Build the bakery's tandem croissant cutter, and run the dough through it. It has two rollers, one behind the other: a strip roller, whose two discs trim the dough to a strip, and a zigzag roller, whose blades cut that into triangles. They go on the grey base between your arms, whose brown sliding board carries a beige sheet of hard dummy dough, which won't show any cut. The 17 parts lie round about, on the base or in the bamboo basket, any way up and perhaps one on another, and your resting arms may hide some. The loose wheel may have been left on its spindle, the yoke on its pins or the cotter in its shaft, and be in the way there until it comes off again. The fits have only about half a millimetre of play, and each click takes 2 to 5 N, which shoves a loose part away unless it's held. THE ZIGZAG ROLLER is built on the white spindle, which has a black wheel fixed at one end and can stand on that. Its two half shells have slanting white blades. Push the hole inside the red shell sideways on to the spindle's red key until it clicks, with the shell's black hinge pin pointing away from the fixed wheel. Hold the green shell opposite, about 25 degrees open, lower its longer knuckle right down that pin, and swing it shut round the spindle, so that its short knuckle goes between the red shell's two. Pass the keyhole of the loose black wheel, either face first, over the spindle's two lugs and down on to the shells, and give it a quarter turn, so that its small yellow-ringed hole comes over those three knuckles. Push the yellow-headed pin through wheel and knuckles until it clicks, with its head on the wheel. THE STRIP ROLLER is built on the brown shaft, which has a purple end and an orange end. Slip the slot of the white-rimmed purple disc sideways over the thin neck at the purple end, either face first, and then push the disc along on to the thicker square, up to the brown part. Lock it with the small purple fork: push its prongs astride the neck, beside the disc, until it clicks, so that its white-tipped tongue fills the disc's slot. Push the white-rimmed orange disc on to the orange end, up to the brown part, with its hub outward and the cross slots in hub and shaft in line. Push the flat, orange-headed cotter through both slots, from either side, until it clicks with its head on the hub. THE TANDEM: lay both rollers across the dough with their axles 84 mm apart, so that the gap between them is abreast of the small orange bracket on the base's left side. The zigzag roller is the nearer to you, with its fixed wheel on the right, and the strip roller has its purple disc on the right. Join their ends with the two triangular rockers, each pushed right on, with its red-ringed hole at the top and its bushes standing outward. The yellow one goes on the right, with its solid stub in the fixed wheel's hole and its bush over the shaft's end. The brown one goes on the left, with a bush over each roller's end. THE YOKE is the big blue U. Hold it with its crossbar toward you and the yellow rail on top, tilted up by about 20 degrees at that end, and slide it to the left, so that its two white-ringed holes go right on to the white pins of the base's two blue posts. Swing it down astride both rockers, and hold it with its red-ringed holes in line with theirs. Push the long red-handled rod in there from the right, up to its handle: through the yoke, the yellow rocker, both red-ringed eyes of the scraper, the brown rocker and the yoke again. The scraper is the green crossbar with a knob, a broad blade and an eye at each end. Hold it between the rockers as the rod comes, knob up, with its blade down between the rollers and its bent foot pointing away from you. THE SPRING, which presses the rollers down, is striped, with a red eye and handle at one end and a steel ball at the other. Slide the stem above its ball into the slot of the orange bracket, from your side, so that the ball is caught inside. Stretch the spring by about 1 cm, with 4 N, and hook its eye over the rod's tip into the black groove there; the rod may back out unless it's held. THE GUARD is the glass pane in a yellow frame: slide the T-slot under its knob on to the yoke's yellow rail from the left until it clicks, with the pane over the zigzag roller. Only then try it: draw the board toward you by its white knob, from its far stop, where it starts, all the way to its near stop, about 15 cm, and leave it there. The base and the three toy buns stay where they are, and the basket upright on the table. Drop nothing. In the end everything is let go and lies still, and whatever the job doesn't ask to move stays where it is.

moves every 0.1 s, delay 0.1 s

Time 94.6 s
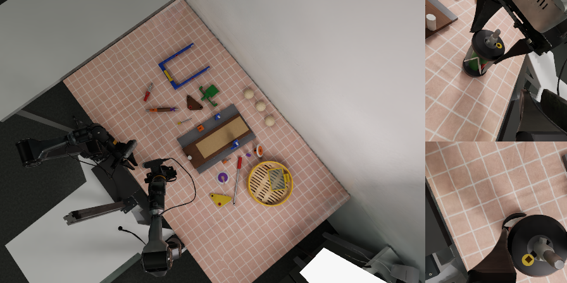C582 R443826265492594533597500523070 L416808268552561440458457420017

R505503499499522499490
R505503499499522499490
R505503499499522499490
R505502499499522499490
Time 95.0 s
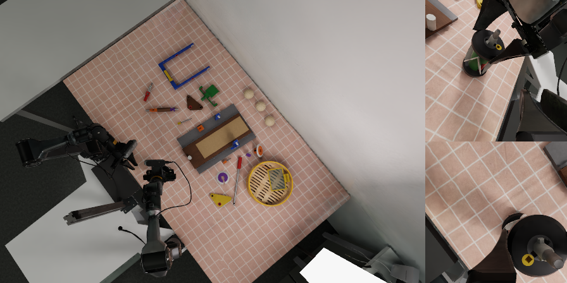C582 R444826265500594535600500499070 L416808268552561440458457420017

R506503498498522499490
R506503498498522499490
R506502498498522498490
R506502498498522498490
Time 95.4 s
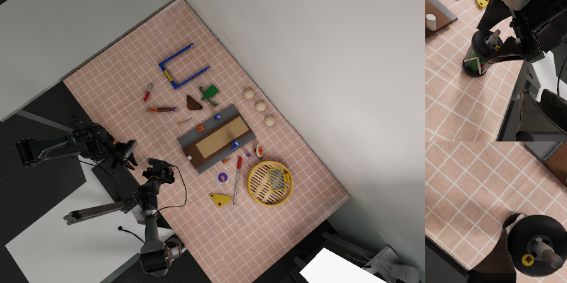C582 R445825265508594535597501475070 L416808268552561440458457420017

R506502498498522498490
R506502498498523498490
R506502497498523498490
R506502497498523498490
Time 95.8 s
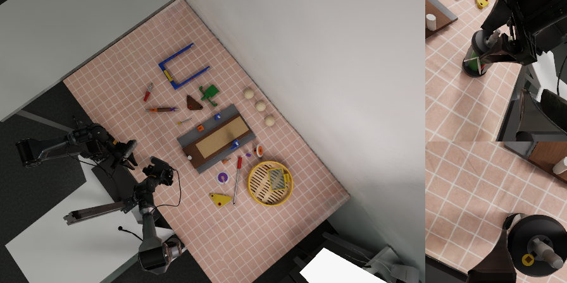C582 R445826265516594531588501453070 L416808268552561440458457420017

R506502497498521498490
R506502497498519498490
R505502498498512498490
R505502498498507498490
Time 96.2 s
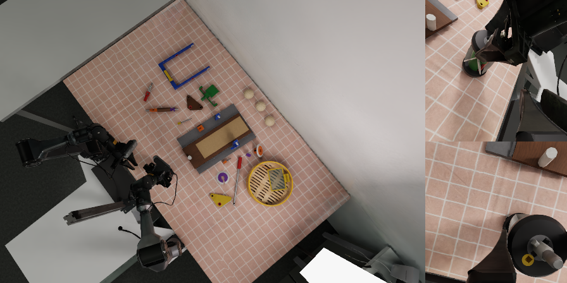C582 R446826265521594527576501435070 L416808268552561440458457420017

R505502498498503498490
R504502499498502497490
R504502499498501497490
R504502499498501498490
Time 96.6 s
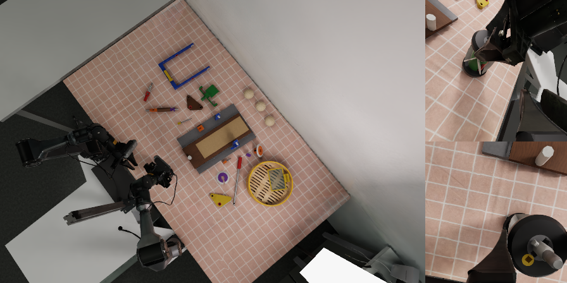C582 R446826265522594526574501433070 L416808268552561440458457420017

R504502500
R503501500
R502501499
R502501499
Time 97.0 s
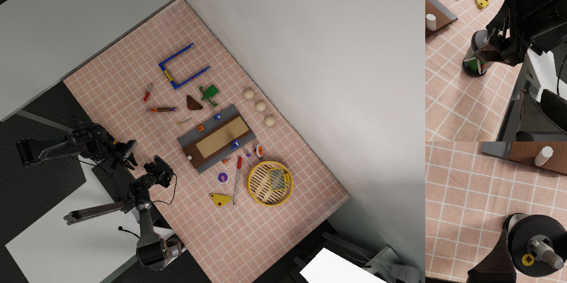C582 R446826265523594526574500433070 L416808268552561440458457420017

R502501499
R502501499
R501501499
R501501499
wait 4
R501501499499502499490
R501500499498504500490
R501500499498507500490
R501500498498508500490
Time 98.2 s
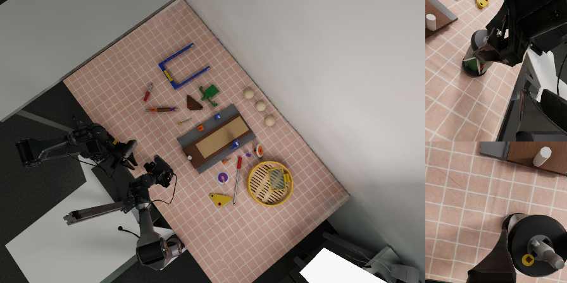C582 R446826265524594524573499431070 L416808268552561440458457420017

R501500498499506500490
R500500498499503500490
hold
hold
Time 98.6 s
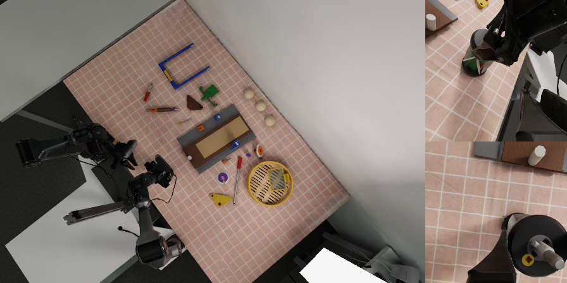C582 R447826265526594522569499427070 L416808268552561440458457420017

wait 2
R500500500500500500490
R500499502501499500490
R500499501501499500517
R500500501501499500517
R500500501501499500514
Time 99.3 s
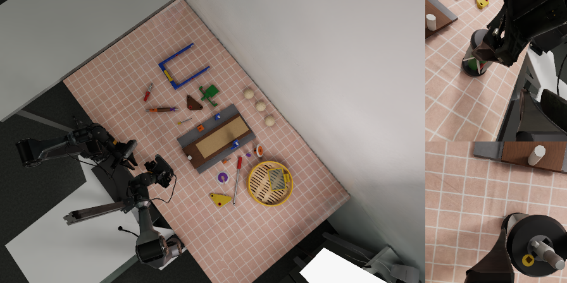C582 R447826264526594521569497427078 L416808268552561440458457420017

R498495504503499501500
R498492506504499502500
R498492506504500502500
R498492506504500502500
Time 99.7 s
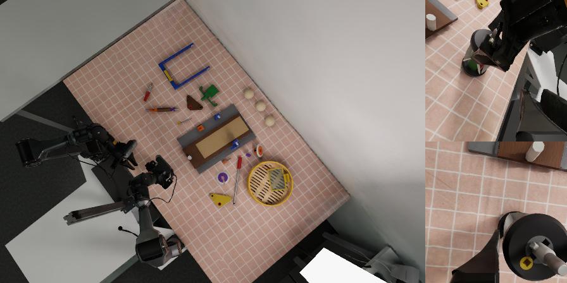C582 R447828264527594519569495427086 L416808268552561440458457420017

R497494505503500501500
R498495504
R498497503
R499498501
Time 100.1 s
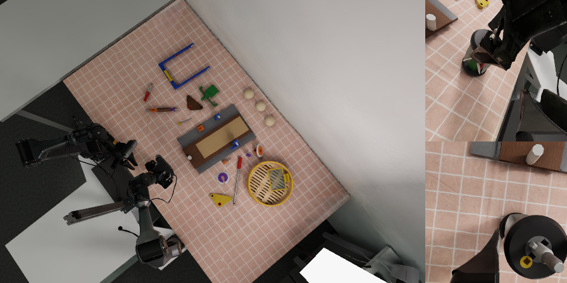C582 R447826264526594521568497427086 L416808268552561440458457420017

R499500501
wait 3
R499496499
R498492498
R497487496
R496484494
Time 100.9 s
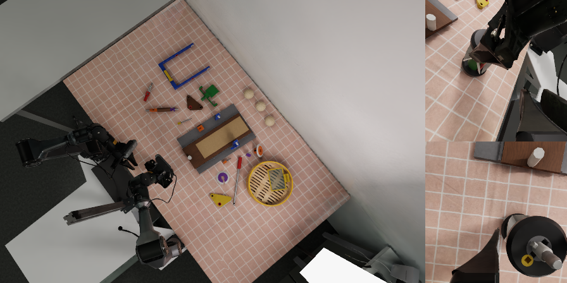C582 R447824265526594523569499427086 L416808268552561440458457420017

R498482492 L502500502
R500482491498501500500 L504500504501498500500
R508485493499503501500 L513501514503494502500
R515488494500505501500 L523503525505489504500
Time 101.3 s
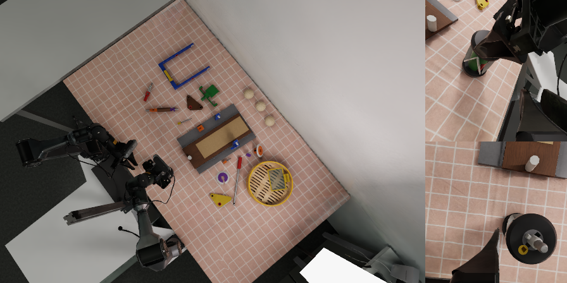C582 R446818265526593525568500427086 L416808269552561440458457420017

R513493495499504501500 L520504523505490504500
R517495495499504501500 L522507527505488504500
R519496495500505501500 L524509530505487505500
R521496495500505501500 L525509532505487506500
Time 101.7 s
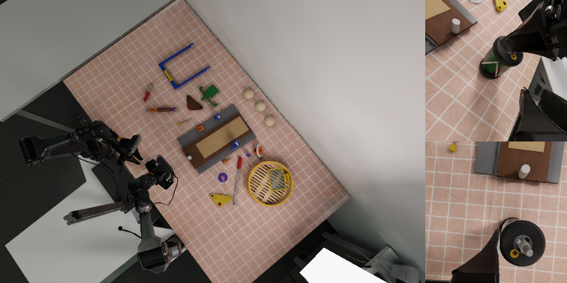C582 R451815265526593526565502424086 L422809276555566449468460414017

R521497495500506501500 L527512535505485507500
R522499493500506501500 L526515537505485507500
R521499493500505502500 L524515536505485507500
R521499494501505502500 L523517536506485506500
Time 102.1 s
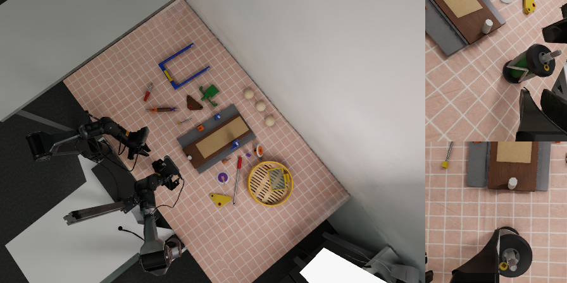C582 R458812264528593526560504420086 L430813286555574460484463409017

R521498495501505502500 L523519537506485506500
R520499495501505501500 L523520537506485506500
R519499494501504501500 L522521537505485506500
R519499494502504501500 L521522538505485506500
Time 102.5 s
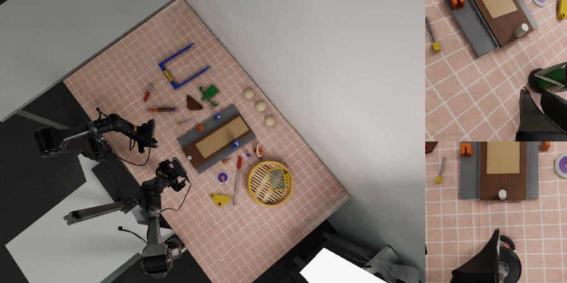C582 R466811263529592527555507417086 L437819297554580473501468405017

R519498494502504501500 L520522538506486505500
R518499494502504501500 L520523538506486505500
R516499494501504501500 L520524538506486504500
R515500494501504501500 L520524537506487504500
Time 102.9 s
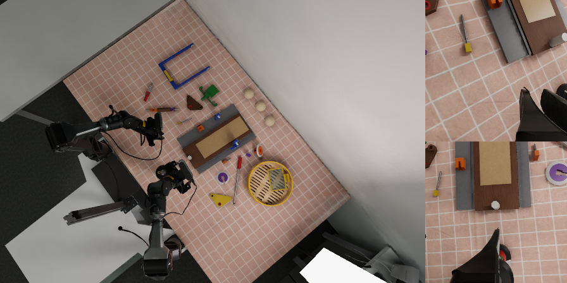C582 R472809262530591528551510414086 L443827307551585485516473405017

R513500494501504501500 L518521535506488502500
R510501494501503501500 L516518531506490501500
R508501495 L514514526505491500500
R506502496 L512511522505492500500
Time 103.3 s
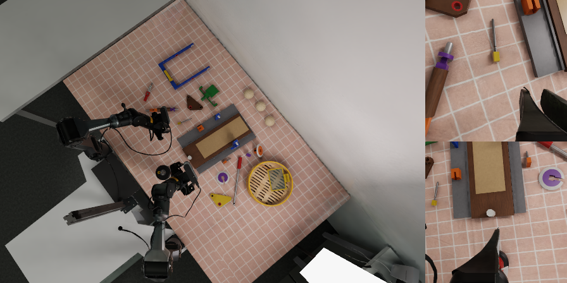C582 R477808261532590529547511413086 L448835317548588495528479406017

R504502496500501501500 L510508518504494500500
R503502497 L509507516503495499500
R503502497 L508505513503496499500
R503503497500501502500 L508504512503496499500
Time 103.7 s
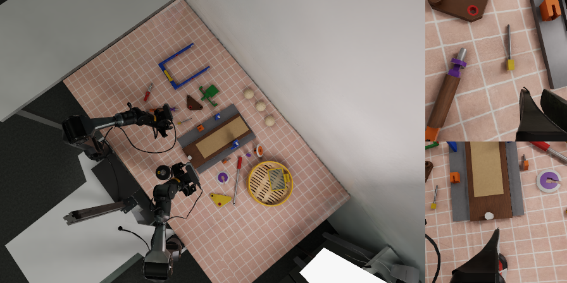C582 R479807260532590529546512412086 L451838322547588500533482407017

R502503497 L507503511503496499500
R502503497 L507503511503497499500
R502503496499501501500 L507504511503497499500
R501503496 L506503510502497498500
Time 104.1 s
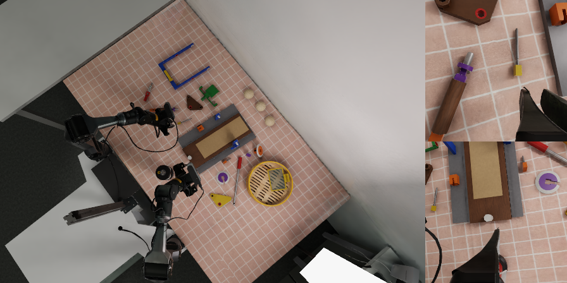C582 R480807260532590530545513412086 L452840324547588503536484408017

R500503497 L505501507502497498500
R500503497 L504499505
R500503497 L503499504
R500503497 L502499504
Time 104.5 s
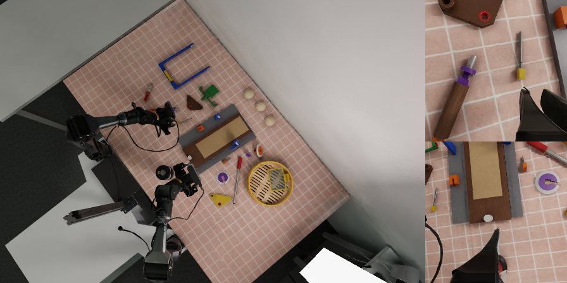C582 R480807260532590530545513412086 L453840325547588504537485408017

R500503497 L502499504
R500503497 L502500503
R500502498 L501500502
hold
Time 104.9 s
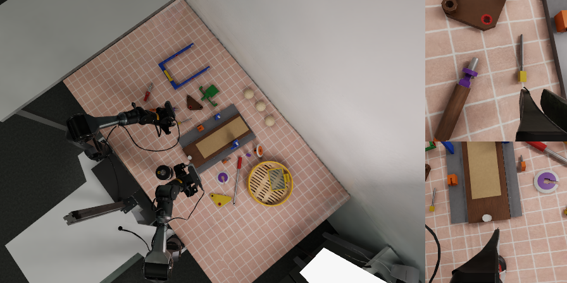C582 R480807259532590529545513411086 L453840326548588506538485409017

hold
hold
L500500500500500500509
L500500500500500500509
L500500500500500500505
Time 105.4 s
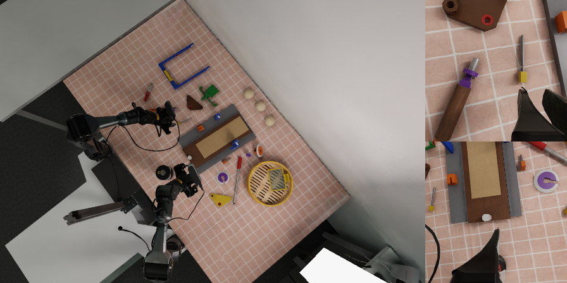C582 R480808259531590529545512411086 L453840326548587506538485409023

hold
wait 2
L503504500504501502500
L506508500508501504500
L508511499510502504500
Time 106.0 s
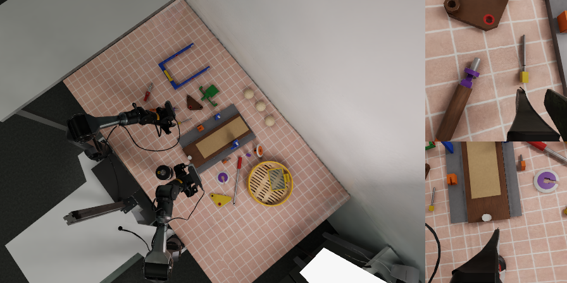C582 R480808259531590529545512411086 L454841327547588508539488409025

L509511499511502504500
L509511500507501502500
L508509501503500500500
L507508501
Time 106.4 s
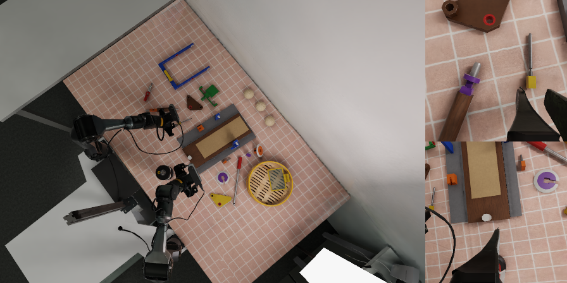C582 R480808259531590529545512411086 L455845327542589517538499407025

L507507500
L506505499
L506504499
L506505500
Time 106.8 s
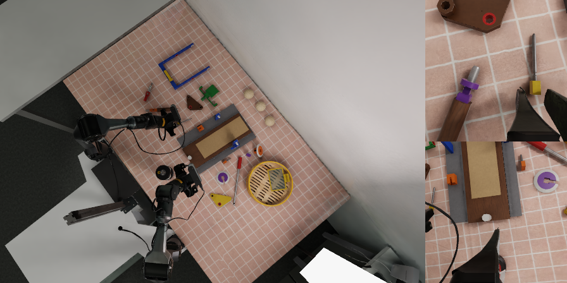C582 R480808259531590529545512411086 L457848328542589517538500407025

L506504500
L504502499
L503499498
L503498498
